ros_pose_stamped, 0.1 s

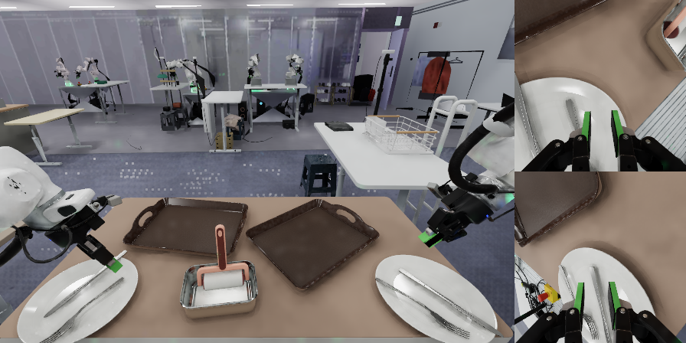R 423 -478 95, -6 66 -75, 15 -73 -66, 32. L 323 375 99, 9 -42 -90, -60 -75 29, 28. Camera -113 -2 573, 90 2 -44, 2 -100 -1
right_pose: {position: {x: 0.4228, y: -0.4784, z: 0.0949}, orientation: {x: -0.931, y: -0.081, z: -0.001, w: 0.356}}
right_gripper: {position: 0.0323}
left_pose: {position: {x: 0.3226, y: 0.3749, z: 0.0990}, orientation: {x: 0.929, y: -0.299, z: 0.109, w: 0.190}}
left_gripper: {position: 0.0281}

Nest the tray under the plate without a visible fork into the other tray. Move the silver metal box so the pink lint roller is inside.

right_pose: {position: {x: 0.4482, y: -0.4647, z: 0.0974}, orientation: {x: -0.932, y: -0.108, z: 0.011, w: 0.347}}
left_pose: {position: {x: 0.3133, y: 0.3447, z: 0.1016}, orientation: {x: 0.923, y: -0.336, z: 0.108, w: 0.153}}
left_gripper: {position: 0.0280}
